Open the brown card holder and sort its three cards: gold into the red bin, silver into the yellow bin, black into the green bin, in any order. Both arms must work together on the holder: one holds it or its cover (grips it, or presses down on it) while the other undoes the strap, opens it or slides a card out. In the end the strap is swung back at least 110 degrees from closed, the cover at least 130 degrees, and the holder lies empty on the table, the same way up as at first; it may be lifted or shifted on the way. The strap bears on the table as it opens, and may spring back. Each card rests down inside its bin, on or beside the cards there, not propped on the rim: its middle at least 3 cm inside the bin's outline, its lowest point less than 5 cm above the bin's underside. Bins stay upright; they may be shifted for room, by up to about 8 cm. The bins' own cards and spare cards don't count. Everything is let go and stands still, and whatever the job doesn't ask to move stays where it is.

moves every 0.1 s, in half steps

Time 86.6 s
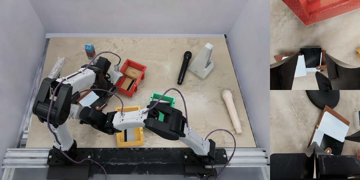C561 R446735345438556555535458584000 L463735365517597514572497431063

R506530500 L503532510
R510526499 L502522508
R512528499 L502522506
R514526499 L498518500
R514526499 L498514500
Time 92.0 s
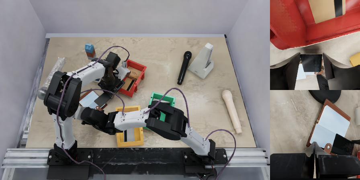C561 R451736343442561554534458584000 L470735371514598511572497431053

R566390501503518520500 L513448513510500493500
R562370499505518528500 L513448515510500493500
R539352476502508540500 L513450515510500493500
R522340455498498546500 L511462515510500493500
R516312461505488552500 L508482506506500496500
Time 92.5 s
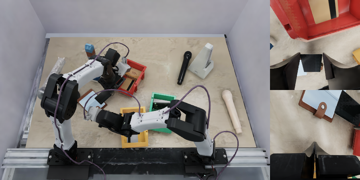C561 R475732337450569552535461585000 L472728373517597516572499431053

R506292466511480555500
R505268490525476557500 L500508500
R503250510535474560500 L498508500
R523262529537480560500 L498508500
R542278542537488558500 L498508500
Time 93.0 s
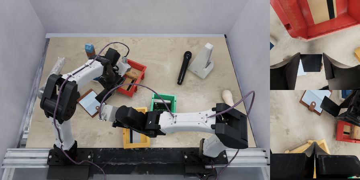C561 R486711332438561549530461587000 L472727373517597516572499431053

R575320558529504558500 L500488500502498496500
R597350565521516557500 L504468498506496494500
R613374566515524557500 L516430495515492489500
R617378568515528559500 L528396491523488483500
R617378568515530561500 L567388481527488479500
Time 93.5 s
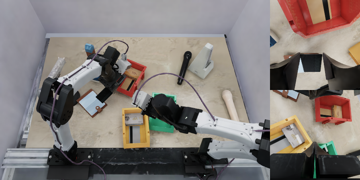C561 R518701343439551560549464580000 L475719372522595523574499433053

R619382566513530561500 L600400473529486477500
R621386566515530559500 L628424469527484479500
R621390564515528557500 L638438473527480479500
R621394562517524553500 L641438485531474480500
R619396560519520549500 L641430493537470476500
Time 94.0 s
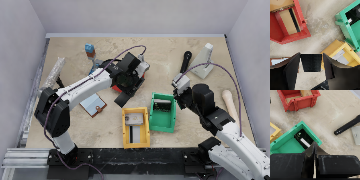C561 R552698355453546576579483559000 L501707361532588534575498434053

R617396560524516545500 L642436499539468474500
R613396560528510540500 L642452499537468476500
R615394564532508534500 L640476501535468476500
R618390572535506526500 L640492503535468478500
R571378564544496510500 L616498508531470480500
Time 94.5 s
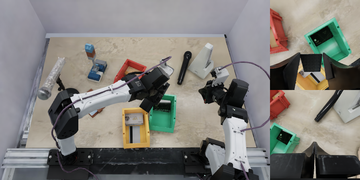C561 R582701361465546581594515532000 L529702353539577551580500440053

R525366555554486495500 L595494517529472479500
R490368544559478483500 L557486529525474483500
R492366542561480479500 L530482534521478487500
R500372544557484477500 L514482535516482491500
R504378544555488477500 L508484532512486493500
